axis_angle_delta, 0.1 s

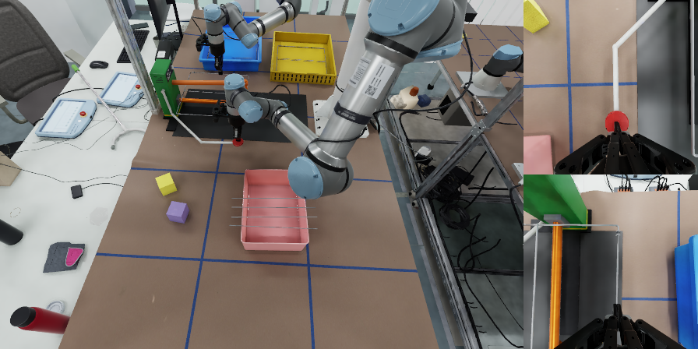R 639 -170 140, -1 1 -100, -2 -100 -1, 4. L 508 257 86, 0 0 -100, -3 -100 0, 0. Camera 386 1100 1007, 1 -58 -82, -100 -4 2

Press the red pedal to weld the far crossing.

right position: 0.3 -0.1 -0.7; rotation: 0.36 -0.92 -0.13 0.3; gripper: 0.0
left position: 0.0 0.0 0.0; gripper: 0.0
